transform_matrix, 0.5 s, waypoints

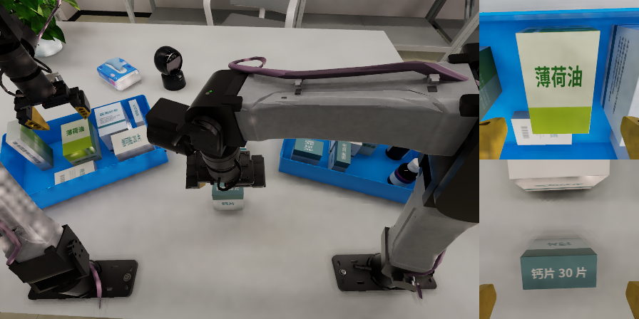R 163 15 122, 24 -3 -97, 0 -100 3, 93. L 350 429 116, 0 -1 -100, 42 -91 1, 83. Camera -82 -1 540, 58 -2 -82, -2 -100 1
right matrix: 0.971 0.000 0.241 0.163 0.006 -1.000 -0.025 0.015 0.241 0.026 -0.970 0.122; gripper: 0.093
left matrix: 0.908 0.419 -0.003 0.350 0.419 -0.908 -0.007 0.429 -0.006 0.005 -1.000 0.116; gripper: 0.083

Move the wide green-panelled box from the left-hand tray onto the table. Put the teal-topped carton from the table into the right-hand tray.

right matrix: 0.968 0.000 0.251 0.166 -0.003 -1.000 0.009 0.022 0.251 -0.010 -0.968 0.103; gripper: 0.087
left matrix: 0.907 0.421 0.001 0.350 0.421 -0.907 0.008 0.437 0.005 -0.007 -1.000 0.083; gripper: 0.084
